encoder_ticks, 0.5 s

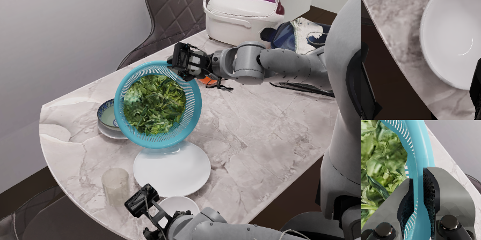R joints -62 -79 45 -107 -119 13 63, 533 -67 256, 96 -3 -29, 16 -77 62, 7. L joints 96 -63 -109 -103 38 -35 -66, 375 341 96, 49 -45 -74, -43 -87 24, 71. Camera 158 802 875, 27 -70 -66, -93 -37 0
1338,1153,2563,835,696,2197,2766,7,3140,1327,806,881,2476,1650,1295,71

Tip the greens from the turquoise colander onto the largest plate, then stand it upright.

1321,1112,2411,885,447,2251,2814,0,3140,1327,806,881,2476,1650,1295,72
